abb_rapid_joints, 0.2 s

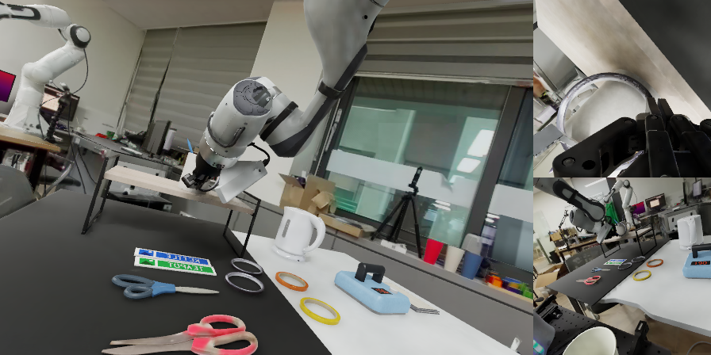R joints 47 42 -36 -97 -114 174 99, 745 221 190, 83 -8 -56, -34 71 -62, 6. Camera 50 397 264, 88 -47 0, -44 -84 30
MoveAbsJ [46.7,41.9,-35.6,-96.6,-114.4,174.3,99.1], vmax, fine, tool0;
g_MoveTo 6.4;

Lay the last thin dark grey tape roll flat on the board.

MoveAbsJ [46.9,41.4,-35.6,-97.2,-115.1,174.1,99.4], vmax, fine, tool0;
g_MoveTo 0.3;
